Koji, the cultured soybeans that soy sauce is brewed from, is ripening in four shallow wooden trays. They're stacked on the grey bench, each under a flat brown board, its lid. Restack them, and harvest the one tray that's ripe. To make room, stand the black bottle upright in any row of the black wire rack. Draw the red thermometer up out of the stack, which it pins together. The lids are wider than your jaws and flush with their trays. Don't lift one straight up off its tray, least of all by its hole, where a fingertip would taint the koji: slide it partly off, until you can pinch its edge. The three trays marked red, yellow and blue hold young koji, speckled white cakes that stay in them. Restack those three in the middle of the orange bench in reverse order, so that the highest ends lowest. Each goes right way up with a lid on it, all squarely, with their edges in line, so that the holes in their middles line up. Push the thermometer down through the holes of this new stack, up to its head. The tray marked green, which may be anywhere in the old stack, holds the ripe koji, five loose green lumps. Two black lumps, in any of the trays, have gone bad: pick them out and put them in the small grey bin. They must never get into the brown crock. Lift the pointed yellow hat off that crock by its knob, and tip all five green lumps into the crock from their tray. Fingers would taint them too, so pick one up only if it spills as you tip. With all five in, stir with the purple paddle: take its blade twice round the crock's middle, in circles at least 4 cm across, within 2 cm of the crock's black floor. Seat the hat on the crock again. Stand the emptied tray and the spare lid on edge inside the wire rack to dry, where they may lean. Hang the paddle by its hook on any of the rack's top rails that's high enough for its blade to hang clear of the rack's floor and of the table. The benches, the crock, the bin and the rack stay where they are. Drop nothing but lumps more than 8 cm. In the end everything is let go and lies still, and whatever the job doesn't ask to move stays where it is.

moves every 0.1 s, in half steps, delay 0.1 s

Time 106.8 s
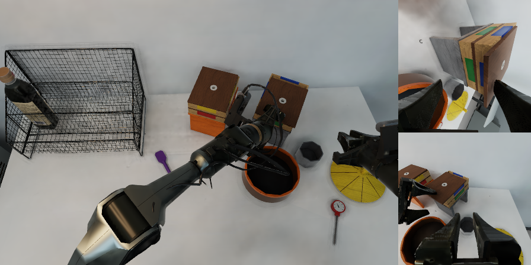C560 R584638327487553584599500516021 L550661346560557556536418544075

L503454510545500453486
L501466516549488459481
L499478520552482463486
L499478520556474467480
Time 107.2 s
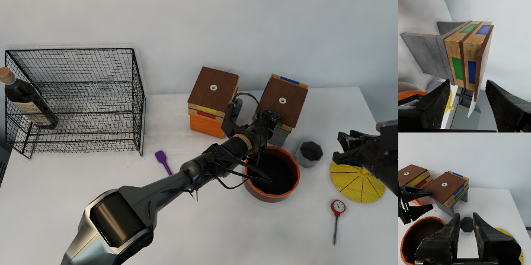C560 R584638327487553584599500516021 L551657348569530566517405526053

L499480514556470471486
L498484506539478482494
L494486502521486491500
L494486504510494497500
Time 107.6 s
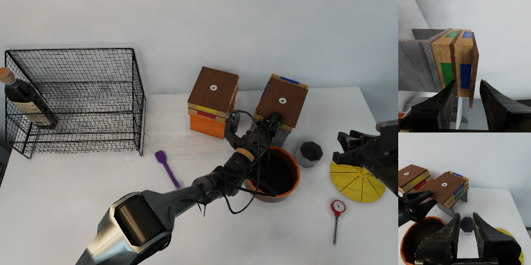C560 R584638327487553584599500516021 L552656349562503578501400503036

L494488504506496498500
L496490502
L496490502
L496492502
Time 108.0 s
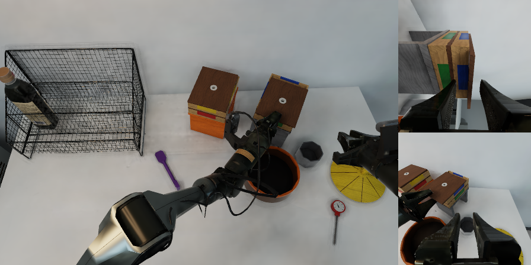C560 R584638327487553584599500516021 L552655350561501579500400500036

L498496500
hold
hold
hold
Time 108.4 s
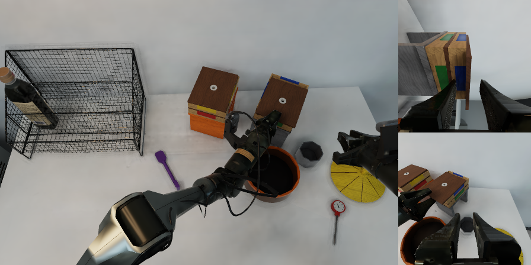C560 R584638327487553584599500516021 L551655350561499580500400499036

hold
L500500500500500500464
L500500500500500500464
L500500500500500500480
hold
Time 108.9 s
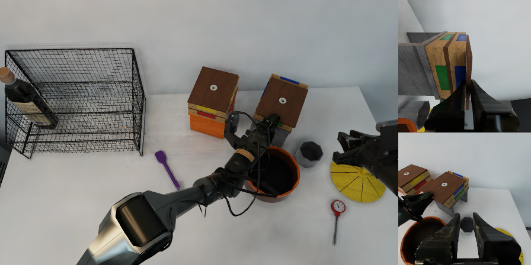C560 R584638327487553584599500516021 L551655350561499580500400499006

hold
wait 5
R504496506498504502500 L491460483500500498496
R509492515496506504500 L482420465502502496496
R509500525489512509500 L451400481502498496496
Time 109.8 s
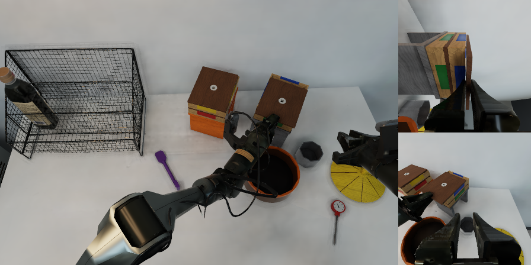C560 R584638327487553584599501515021 L550652348561500580500400500006

R510510535481516515500 L424392505502494494496
R509520543475520518500 L394414526502490496496
R511524549473524518500 L371436540502486500496
R509522555477526517500 L362452536500486500496
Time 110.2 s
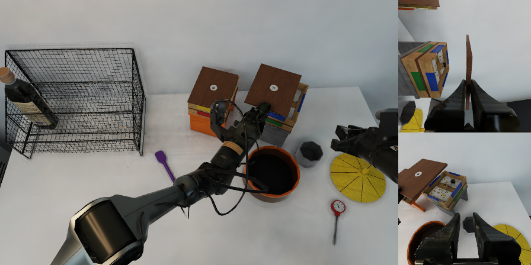C560 R584639332489560579599511506021 L538638349558497582498400498006

R509520557481528515500 L362456526500488500496
R506516562485530513500 L363456514500488500496
R504512566489530511500 L363456508502488500496
R498508572493530512500 L362460498502488500496
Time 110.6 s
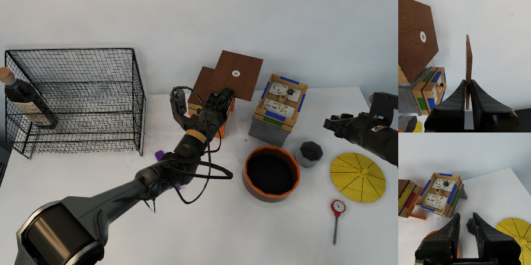C560 R584643341494568573597521489021 L515631353550498586499400498006

R495504574497530512500 L360466491500488500496
R487502577501528512500 L361472479500486500496
R481500579503526510500 L361478471500486500496
R473504580507524510500 L366490464498486502496
